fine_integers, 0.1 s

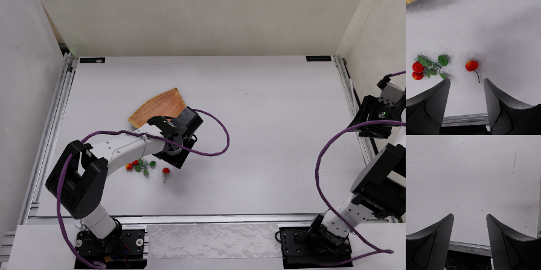R 297 -436 181, 49 24 -84, -15 -93 -35, 45. L 250 139 78, 35 6 -93, -43 -88 -22, 49. Camera -183 24 963, 51 0 -86, 0 -100 -1
29705,-43572,18086,-27266,3320,-6898,4524,24986,13859,7792,-28636,7113,-4980,4885

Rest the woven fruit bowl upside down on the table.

29703,-43575,18082,-27271,3319,-6908,4598,27278,12683,9875,-26230,8706,-6675,4884
